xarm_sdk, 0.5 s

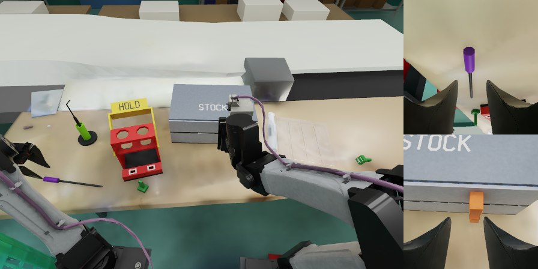R 361 -74 120, 93 11 -35, 12 -99 0, 40. L 214 491 56, 0 -12 -99, 100 -5 1, 35. Camera -69 -6 628, 64 3 -77, 7 -100 2
right.set_servo_cartesian([361.2, -73.7, 119.5, 179.9, -69.2, 6.7])
right.set_gripper_position(393)
left.set_servo_cartesian([214.0, 491.0, 55.9, 179.4, 6.9, 86.9])
left.set_gripper_position(347)

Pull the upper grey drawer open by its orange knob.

right.set_servo_cartesian([360.0, -82.8, 117.7, 179.9, -69.4, 4.6])
right.set_gripper_position(407)
left.set_servo_cartesian([213.9, 491.2, 55.9, 179.4, 6.9, 86.9])
left.set_gripper_position(352)
